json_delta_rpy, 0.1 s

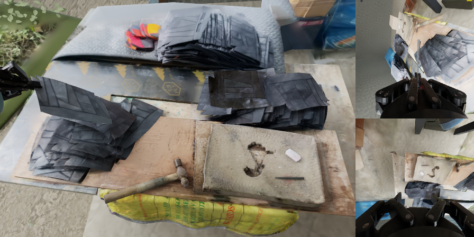R 371 -442 412, 47 1 -88, 1 100 1, 88. L 570 443 290, 43 -65 -63, -26 58 -77, 3. Camera -1 6 854, 62 2 -78, 1 -100 -2

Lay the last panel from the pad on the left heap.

{"left": {"position": {"x": 0.0, "y": 0.0, "z": -6.0}, "grip": 0.00}}
